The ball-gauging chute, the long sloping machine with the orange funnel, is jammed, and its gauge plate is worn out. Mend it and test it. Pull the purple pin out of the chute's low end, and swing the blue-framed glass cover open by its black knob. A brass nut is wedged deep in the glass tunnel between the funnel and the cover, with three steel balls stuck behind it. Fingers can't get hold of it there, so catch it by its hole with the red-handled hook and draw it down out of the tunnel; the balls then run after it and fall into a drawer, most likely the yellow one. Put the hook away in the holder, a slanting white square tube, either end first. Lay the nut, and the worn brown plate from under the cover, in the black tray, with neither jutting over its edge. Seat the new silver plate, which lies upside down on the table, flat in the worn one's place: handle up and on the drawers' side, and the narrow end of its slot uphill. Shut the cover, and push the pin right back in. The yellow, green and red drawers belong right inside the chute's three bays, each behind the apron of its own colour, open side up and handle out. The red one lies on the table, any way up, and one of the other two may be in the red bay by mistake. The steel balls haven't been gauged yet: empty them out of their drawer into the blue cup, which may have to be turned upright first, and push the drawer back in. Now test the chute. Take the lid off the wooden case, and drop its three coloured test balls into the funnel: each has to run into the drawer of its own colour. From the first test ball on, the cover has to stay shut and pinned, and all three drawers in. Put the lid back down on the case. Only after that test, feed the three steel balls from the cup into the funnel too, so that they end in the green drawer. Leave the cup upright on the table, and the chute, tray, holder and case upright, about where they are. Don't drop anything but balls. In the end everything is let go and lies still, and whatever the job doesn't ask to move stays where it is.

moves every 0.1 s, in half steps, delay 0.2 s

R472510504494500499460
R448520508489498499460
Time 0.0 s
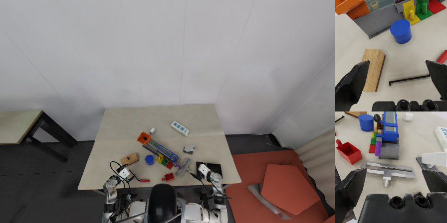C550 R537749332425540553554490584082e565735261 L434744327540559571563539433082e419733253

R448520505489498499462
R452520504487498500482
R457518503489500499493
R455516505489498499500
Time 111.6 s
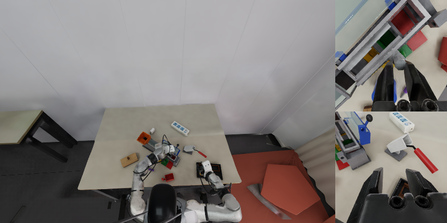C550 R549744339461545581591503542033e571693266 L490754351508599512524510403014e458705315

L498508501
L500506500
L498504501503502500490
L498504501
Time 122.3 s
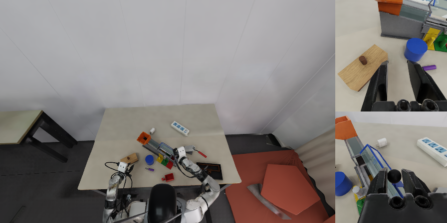C550 R505740363453526585588505547020e560725292 L433743337528553580594503465027e418733258

R465518452541506475500
R477514467528502483500
R479518473523502484500
R480522475523502487500
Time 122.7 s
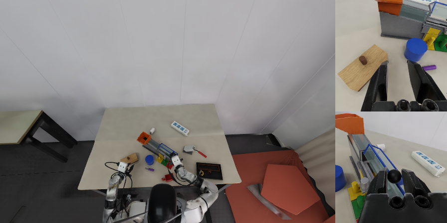C550 R500741356460512591589482542020e558731290 L433743337528553580594503465027e418733258

R479524473523502487500
R483524478520500487500
R486524483516500488500
R488524484513500490500
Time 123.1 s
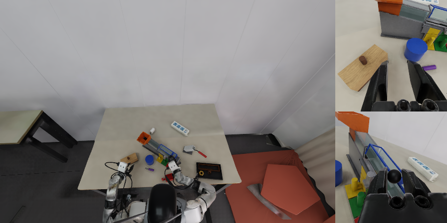C550 R498744353463502593588470536020e556734290 L433743337528553580594503465027e418733258

R489524486511500491500
R491520489508500494500
R493520491507500492500
R493520491507500492500
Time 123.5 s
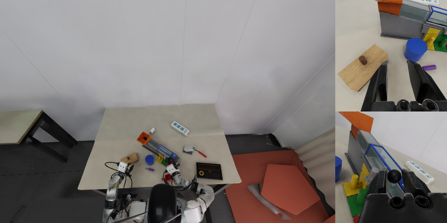C550 R496746351464496593587463532020e554737289 L433743337528553580594503465027e418733258

R493520491505500493500e490518487
R495518491e493516488
R497516492
R497518492496498498500
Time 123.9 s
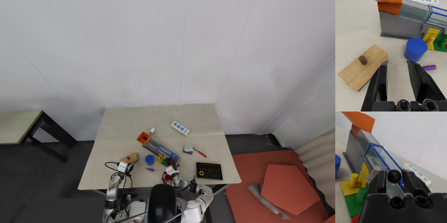C550 R496746351465491593587459529020e553738289 L433743337528553580594503465027e418733258

R497518492493498498500
R497518492493498498500
R497518492493498498500
R495516491493498498500
